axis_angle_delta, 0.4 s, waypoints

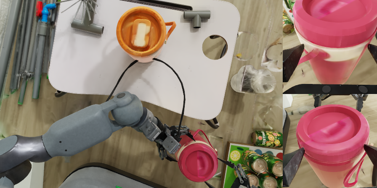R 224 -213 240, 13 85 -50, 99 -15 -1, 91. L 250 -113 213, -30 -81 -50, -94 34 0, 95. Camera 438 77 1114, -6 3 -100, 34 -94 -5

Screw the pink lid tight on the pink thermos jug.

right position: -1.1 0.6 0.0; rotation: 0.01 -0.02 -1.00 14.0; gripper: 8.5
left position: -0.2 -0.4 0.1; rotation: -0.99 0.08 0.10 0.4; gripper: 8.8
